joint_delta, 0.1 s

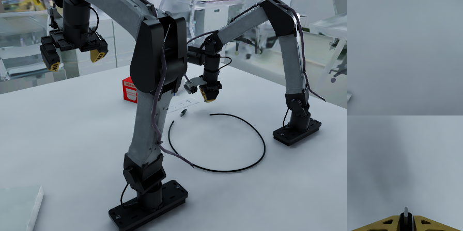R joints 24 108 72 -50 4 -50, 327 -172 49, 10 -2 -100, 96 -27 10, 7. L joints 14 77 99 -84 7 11, 273 354 326, 48 -1 -88, 2 -100 2, 94. Camera -492 598 589, 71 -52 -48, -59 -81 0

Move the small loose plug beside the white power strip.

R466554563475496592494
